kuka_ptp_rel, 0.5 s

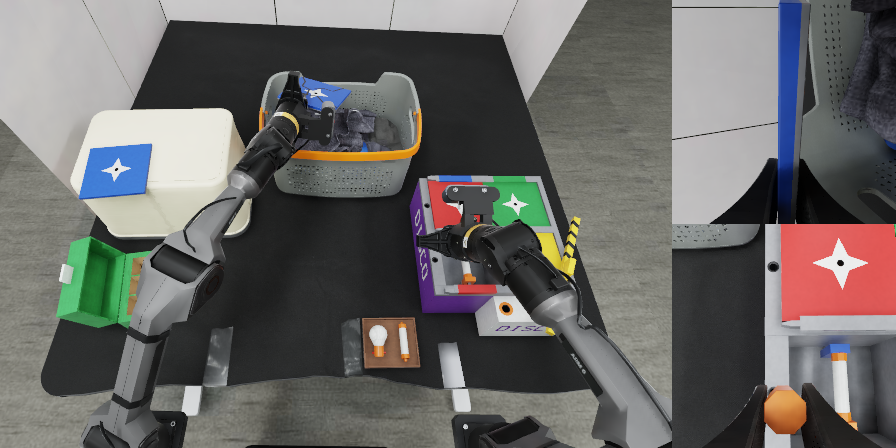R joints 19 77 -62 -16 49 26, 334 -234 223, 53 0 -85, 1 -100 0, 18. L joints -24 139 -132 40 23 48, 649 62 259, 93 -16 -32, -30 11 -95, 7. Camera -4 -7 857, 50 -2 -87, 1 -100 2

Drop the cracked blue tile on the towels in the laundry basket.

R: GRIP(0.0)
L: PTP_REL {A1 0.10, A2 0.09, A3 -0.29, A4 -0.66, A5 0.16, A6 0.71}
L: GRIP(0.0)
